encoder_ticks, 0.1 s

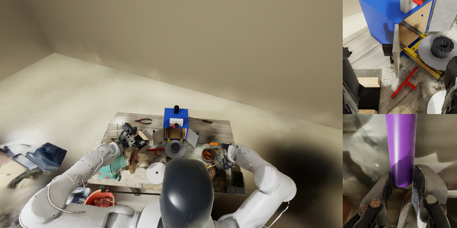R joints 62 -64 -90 -99 66 7 40, 426 -352 35, 11 0 -99, -3 -100 0, 24. L joints -101 -41 107 -122 -19 -23 19, 457 242 296, 73 -64 -24, -66 -75 0, 99. Camera -42 31 1106, 65 4 -76, 9 -100 2
2756,1315,1025,923,2797,2130,2498,24,894,1586,3264,659,1834,1790,2267,99

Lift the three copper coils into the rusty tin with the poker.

2741,1326,1033,924,2789,2138,2489,0,894,1586,3264,659,1834,1790,2267,100
